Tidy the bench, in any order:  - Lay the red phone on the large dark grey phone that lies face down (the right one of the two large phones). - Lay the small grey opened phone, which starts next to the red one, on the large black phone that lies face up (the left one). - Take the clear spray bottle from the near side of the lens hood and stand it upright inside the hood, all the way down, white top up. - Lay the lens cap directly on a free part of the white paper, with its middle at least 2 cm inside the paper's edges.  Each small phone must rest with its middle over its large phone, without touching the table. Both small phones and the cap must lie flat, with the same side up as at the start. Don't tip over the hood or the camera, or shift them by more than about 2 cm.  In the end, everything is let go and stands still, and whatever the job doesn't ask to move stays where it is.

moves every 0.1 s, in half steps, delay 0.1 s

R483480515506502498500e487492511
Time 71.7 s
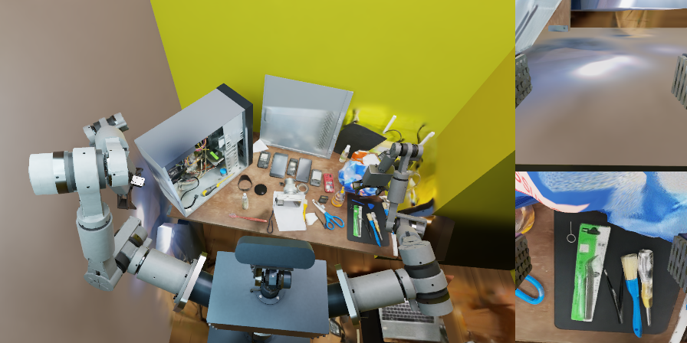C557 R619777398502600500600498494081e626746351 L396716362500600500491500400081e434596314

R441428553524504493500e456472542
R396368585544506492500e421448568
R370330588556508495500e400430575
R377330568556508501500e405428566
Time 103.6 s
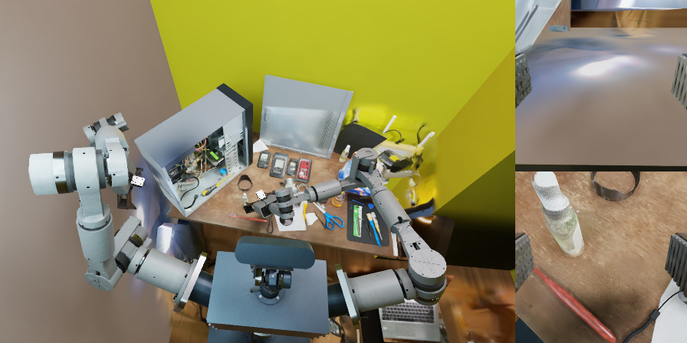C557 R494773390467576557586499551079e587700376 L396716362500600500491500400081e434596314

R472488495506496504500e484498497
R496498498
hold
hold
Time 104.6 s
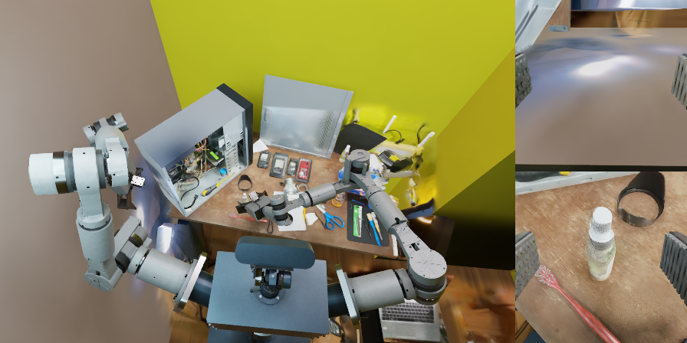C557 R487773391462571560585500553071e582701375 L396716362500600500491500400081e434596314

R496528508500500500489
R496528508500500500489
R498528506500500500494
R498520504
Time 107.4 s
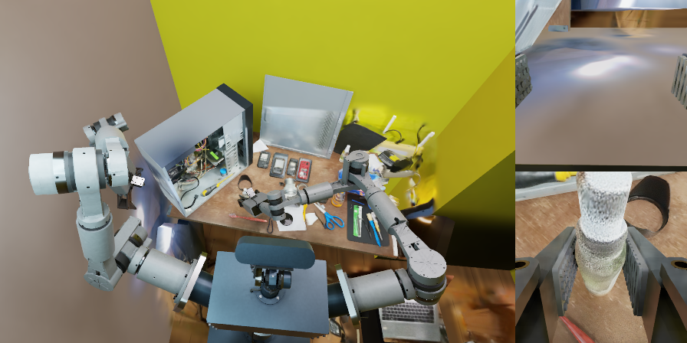C557 R484774396462571560585500553027e582701374 L396716362500600500491500400081e434596314

R498478502
R500492502
R500498500
hold
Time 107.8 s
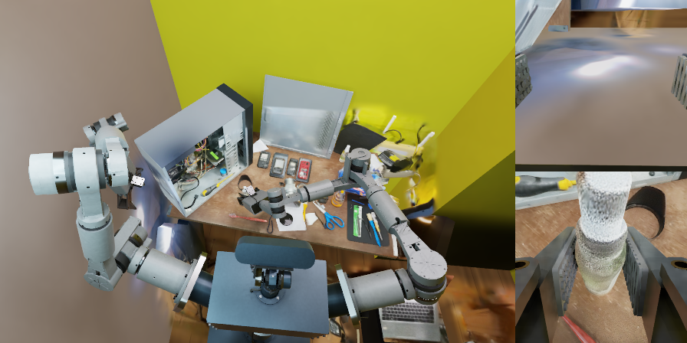C557 R484770396462571560585500553027e582699375 L396716362500600500491500400081e434596314

hold
R495502516e502504500
R487504559498502500500e506510500
R485508607498506500500e510518498
R496512636500508500500e512524499
R508516627500508500500e512522499
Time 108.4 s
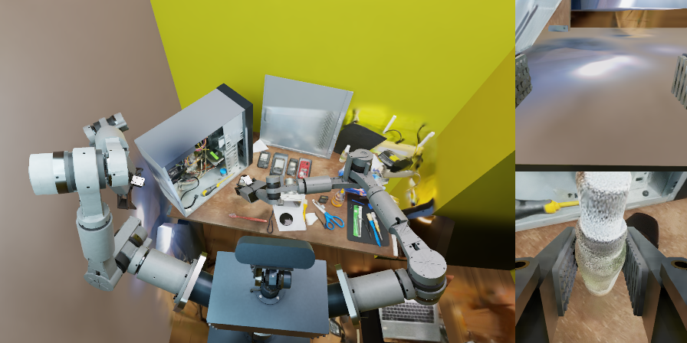C557 R481771415463571560585500552027e583701375 L396716362500600500491500400081e434596314

R514514587500508500500e510516498
R508506536e504506500
R502500506
hold
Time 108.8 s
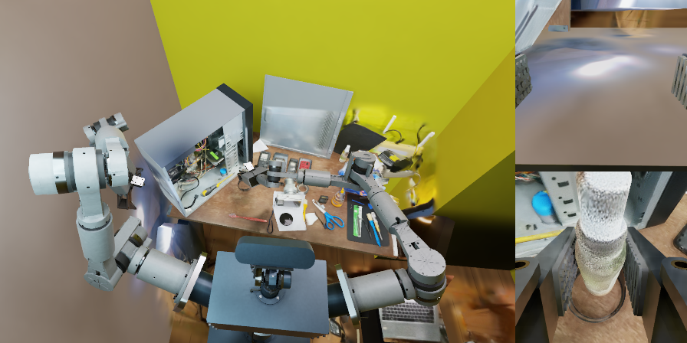C557 R484773427466571562587500549027e584704375 L396716362500600500491500400081e434596314

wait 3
R500512500
R500524500
R498528498
R500530498
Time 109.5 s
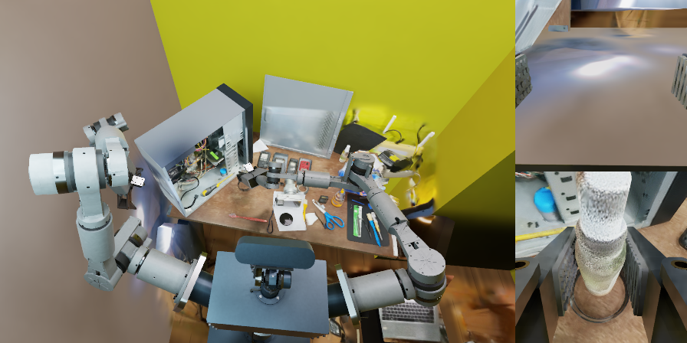C557 R483775426465571561587500549027e584705374 L396716362500600500491500400081e434596314

R500530498
R500530500
R500530500
R500528498
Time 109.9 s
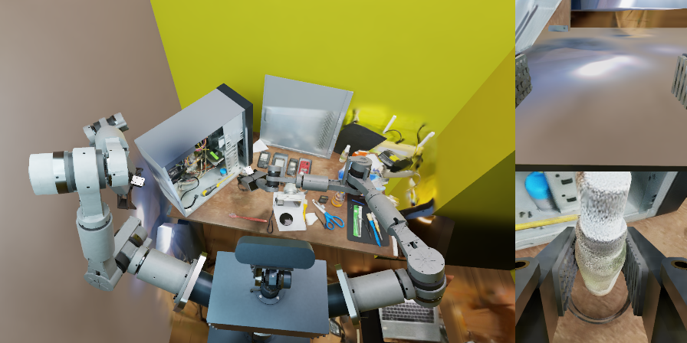C557 R483782426465571562587500549027e584709373 L396716362500600500491500400081e434596314

R502518498
R500510500
R500506500
R500506500
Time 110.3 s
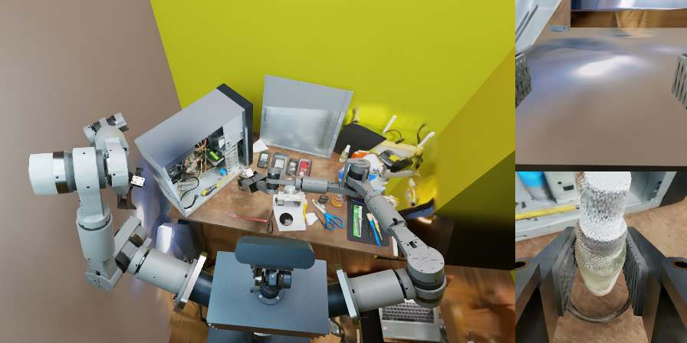C557 R483785426465571561587500549027e583711372 L396716362500600500491500400081e434596314

R500504500500500500529
R500504500500500500529
R500502500500500500523
R500500500500500500507
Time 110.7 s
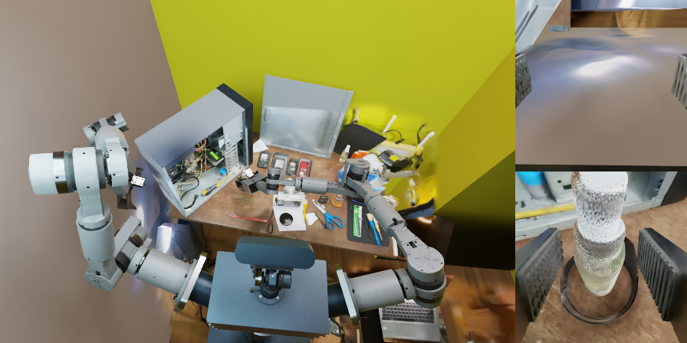C557 R483786426465571561587500549054e584711372 L396716362500600500491500400081e434596314

R502490494500500500528
R507480488500500500528
R507476484500498502522
R509476486500500502507
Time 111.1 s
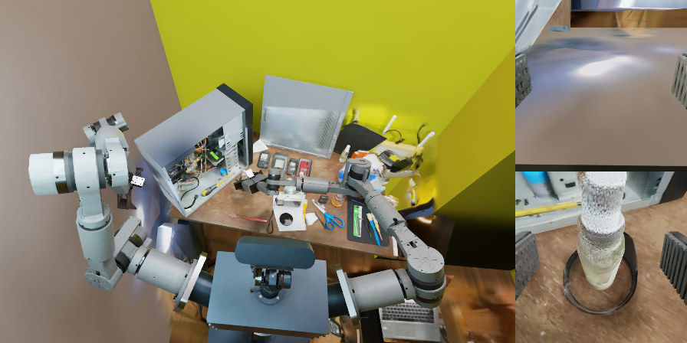C557 R484784424465571561587500549077e584711373 L396716362500600500491500400081e434596314

R506482492
R504482490
R509478488
R509476486
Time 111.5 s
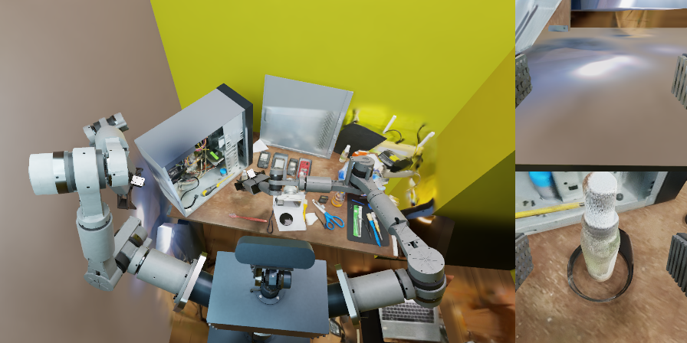C557 R486779422465571561587500549080e587708374 L396716362500600500491500400081e434596314

R509476488
R504482490
R502492496
hold
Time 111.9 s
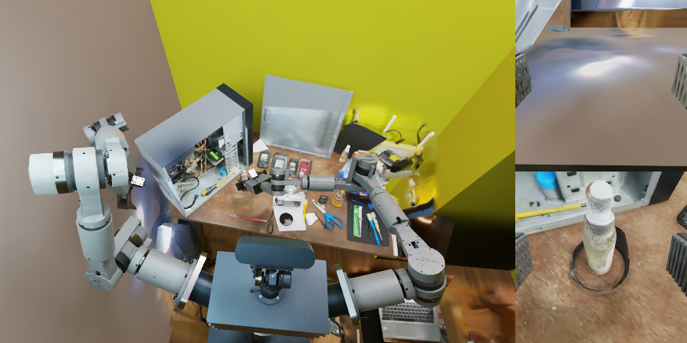C557 R487776420465571561587500549080e588706375 L396716362500600500491500400081e434596314

hold
hold
hold
hold
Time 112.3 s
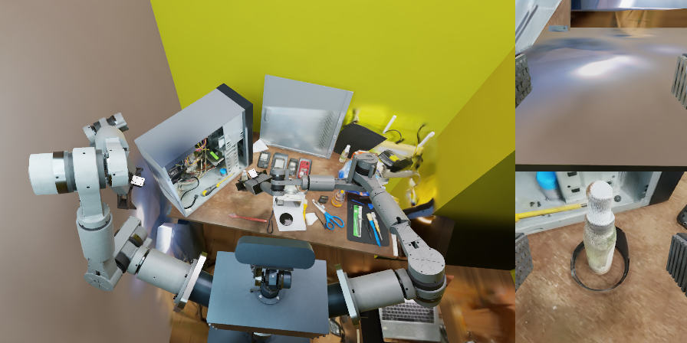C557 R487776420465571561587500549080e588706375 L396716362500600500491500400081e434596314

hold
hold
hold
hold
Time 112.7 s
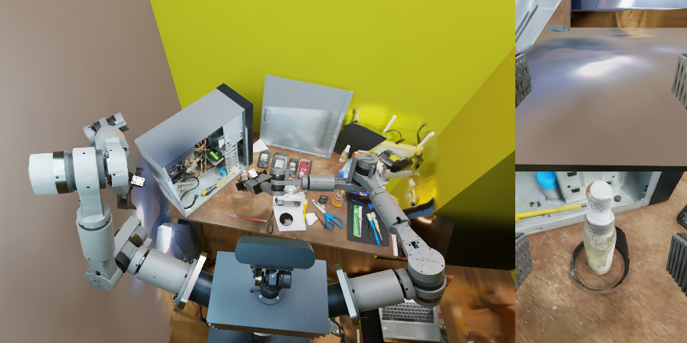C557 R487776420465571561587500549080e588706375 L396716362500600500491500400081e434596314

hold
hold
hold
hold
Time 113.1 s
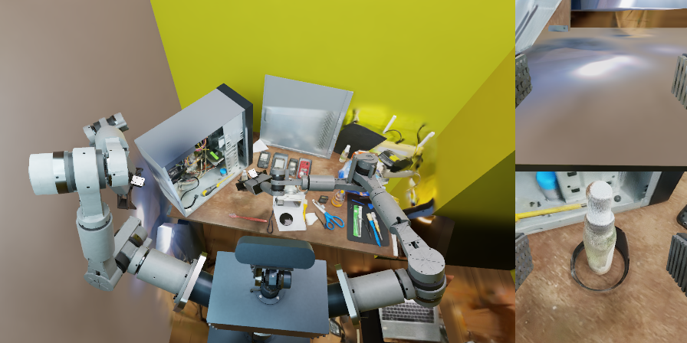C557 R487776420465571561587500549080e588706375 L396716362500600500491500400081e434596314

done
